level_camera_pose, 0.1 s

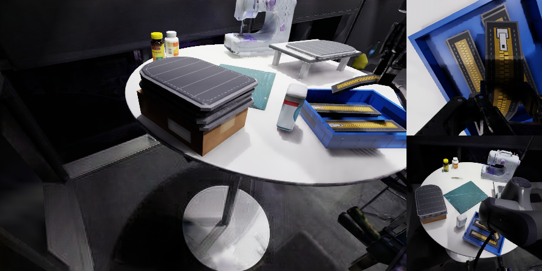R 388 151 404, -2 100 0, -40 -1 -92, 43. Camera 273, 2 63 78, 100 -4 0
R597538351498600500460499408043

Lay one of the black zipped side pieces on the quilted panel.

R599535357500600500438500422003
